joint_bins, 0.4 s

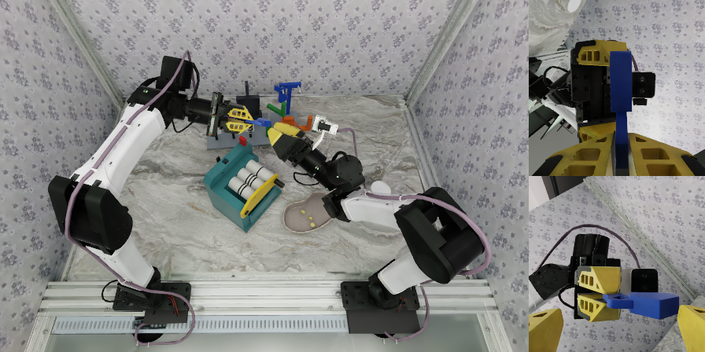R joints 33 89 35 79 -20 53, 323 -28 324, 53 75 38, 74 -20 -65, 74. L joints -18 100 96 -45 72 -83, 338 39 339, -7 -97 -24, 63 -23 74, 7. Camera -112 -3 855, 50 1 -86, 0 -100 -1

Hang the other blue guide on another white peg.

131 135 138 124 131 127 203 128 128 128 128 128 128 0
